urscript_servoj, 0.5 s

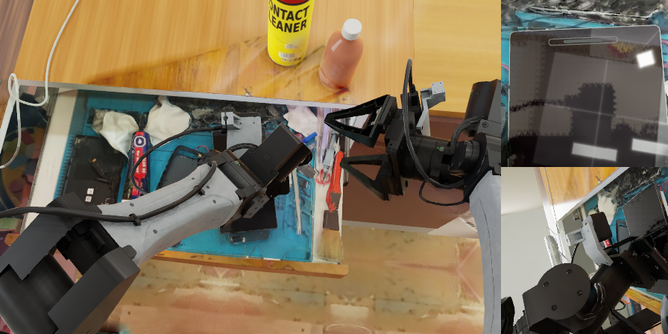R joints -10 86 63 -51 -64 25, 315 -125 210, 29 86 -41, -24 -35 -90, 98. L joints -41 105 61 -28 -21 -48, 323 15 31, 46 8 -89, 17 -99 -1, 95. Camera 61 -23 823, 32 3 -95, 9 -100 0
servoj([-0.1793, 1.4979, 1.1030, -0.8823, -1.1210, 0.4422]) # right
rq_move(0) # right
servoj([-0.7230, 1.8404, 1.0640, -0.4846, -0.3732, -0.8346]) # left
rq_move(8) # left

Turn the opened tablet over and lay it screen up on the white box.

servoj([-0.1793, 1.4979, 1.1030, -0.8818, -1.1210, 0.4436]) # right
servoj([-0.7229, 1.8467, 1.0456, -0.4475, -0.4041, -0.8539]) # left
rq_move(114) # left
